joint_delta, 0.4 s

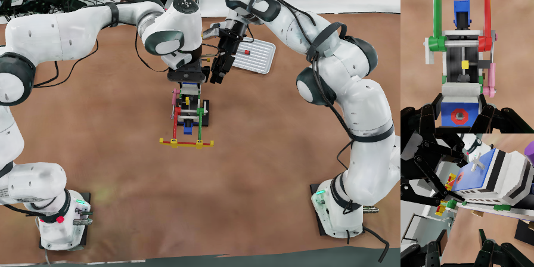R joints 40 42 -18 -76 57 68 -76, 398 -71 268, -82 38 -43, 55 30 -78, 56. L joints 3 32 -69 -99 28 108 114, 372 27 281, -6 0 -100, 8 100 -1, 61. Camera -271 20 1221, 43 -2 -90, -4 -100 0

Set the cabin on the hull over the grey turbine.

R500500500500500500500501 L497504505493508510496461
